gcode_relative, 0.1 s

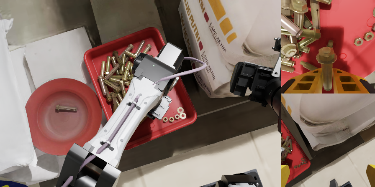R 213 -307 324, 46 -26 -85, -51 -86 -1, 94. L 278 -85 70, -6 6 -100, -77 -63 1, 10. Camera 105 -10 954, 24 -7 -97, -30 -96 0

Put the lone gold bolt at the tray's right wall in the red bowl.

T2 G91 G1 X4.0 Y24.8 Z-0.1 A0.0 B0.3 C-3.5 S0.0
